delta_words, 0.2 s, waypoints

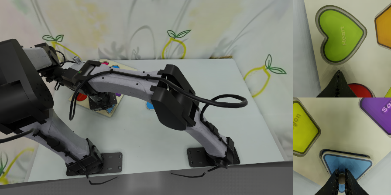R -153 549 250, 0 99 13, 96 -3 27, 10. L -289 554 357, 20 94 27, 85 -4 -52, 0. Camera 578, 3 88 47, 100 -4 0

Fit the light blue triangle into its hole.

R down 2 away 1 tipaway 0 close 10 L left 3 down 6 away 3 tipleft 1
